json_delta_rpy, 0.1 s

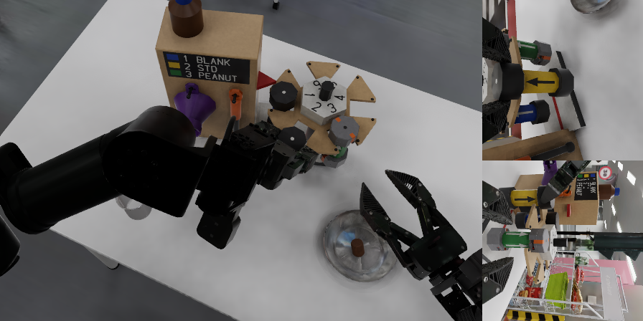R 522 -77 136, 58 81 -4, 82 -58 2, 44. L 521 74 157, 69 -12 -71, 16 99 -2, 46. Camera 158 -4 826, 39 19 -90, 43 -90 0

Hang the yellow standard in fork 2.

{"left": {"position": {"x": 3.7, "y": -0.8, "z": 0.3}, "grip": 0.36}}
